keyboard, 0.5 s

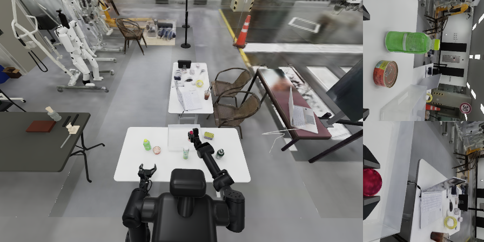R 112 1151 768, -19 43 88, 98 0 21, 39. L -266 1214 493, 7 9 99, 99 -9 -6, 107. Camera 1290, 1 78 62, 100 -1 0

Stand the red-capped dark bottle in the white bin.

R> f10 x39
